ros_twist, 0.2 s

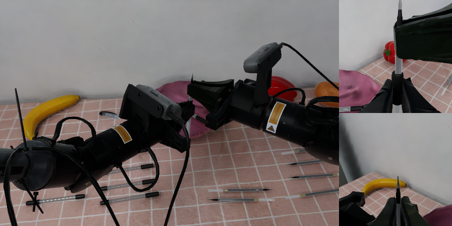R 406 -5 225, 59 81 -6, 79 -59 -18, 4. L 400 14 182, 64 -75 -18, -75 -65 7, 9. Camera 22 23 557, 70 4 -71, -1 -100 -7

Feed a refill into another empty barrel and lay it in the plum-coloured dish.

right_twist: {linear: {x: -0.006, y: 0.002, z: -0.029}, angular: {x: 0.00, y: 0.00, z: 0.00}}
right_gripper: {position: 0.000}
left_twist: {linear: {x: 0.003, y: 0.003, z: -0.003}, angular: {x: 0.01, y: 0.01, z: 0.02}}
left_gripper: {position: 0.005}
